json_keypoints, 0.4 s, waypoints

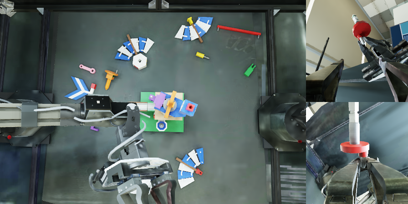R -243 -47 394, -19 97 15, 45 -5 89, 7. L -173 -15 370, -86 -32 40, -16 -57 -80, 55. Camera 2 -4 694, 9 2 -100, 1 -100 -2
{"right": {"points": [-220.5, -163.8, 375.3, -248.9, -46.6, 381.5, -236.4, -48.0, 405.9]}, "left": {"points": [-69.9, 23.6, 322.0, -179.2, -36.0, 339.9, -167.1, 6.8, 399.9]}}

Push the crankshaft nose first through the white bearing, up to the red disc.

{"right": {"points": [-220.6, -163.8, 375.4, -247.2, -46.8, 384.8, -238.1, -47.9, 402.6]}, "left": {"points": [-91.3, 13.7, 318.4, -202.6, -39.2, 343.7, -182.6, 1.1, 403.9]}}
